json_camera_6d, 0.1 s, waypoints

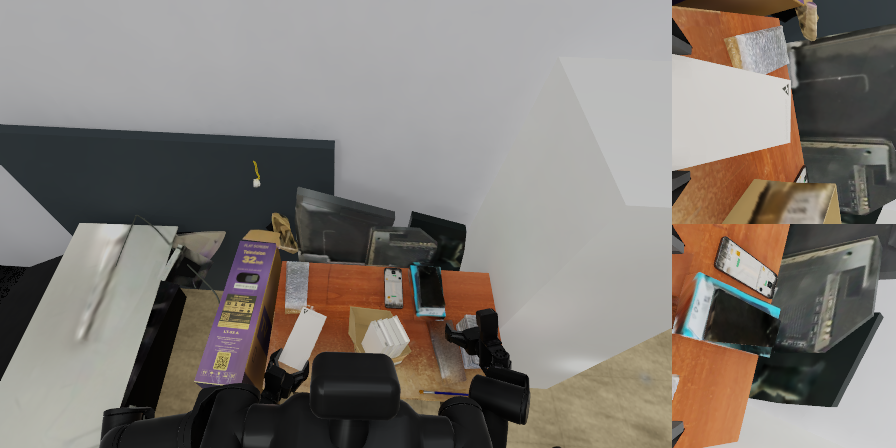R 379 284 1161, -13 -35 93, 98 -19 7, 107. L -129 413 1214, 35 -50 79, 92 36 -18, 83. Camera 1310, 1 -57 -82
{"right": {"position": [0.379, 0.284, 1.161], "rotation": [-0.154, -0.916, -0.371, 0.979, -0.192, 0.067], "gripper": 0.107}, "left": {"position": [-0.129, 0.413, 1.214], "rotation": [0.190, -0.786, -0.588, 0.915, 0.358, -0.183], "gripper": 0.083}}

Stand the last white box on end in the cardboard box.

{"right": {"position": [0.379, 0.284, 1.161], "rotation": [-0.154, -0.916, -0.371, 0.979, -0.192, 0.067], "gripper": 0.107}, "left": {"position": [-0.088, 0.326, 1.141], "rotation": [0.293, -0.316, -0.902, 0.626, 0.777, -0.069], "gripper": 0.042}}
